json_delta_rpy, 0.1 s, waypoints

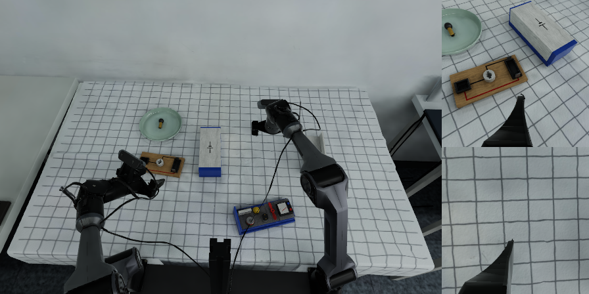R 491 -148 105, 32 -7 -94, -1 -100 7, 96. L 249 249 169, 60 -44 -67, -52 -85 9, 69. Camera -133 21 928, 55 2 -83, 5 -100 1

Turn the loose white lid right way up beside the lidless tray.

{"right": {"position": {"x": 2.2, "y": -58.1, "z": -4.7}, "rotation": {"roll": 0.7, "pitch": -2.1, "yaw": 1.3}, "grip": 0.97}, "left": {"position": {"x": -17.2, "y": -2.4, "z": -1.7}, "rotation": {"roll": 2.9, "pitch": -6.1, "yaw": -0.7}, "grip": 0.70}}
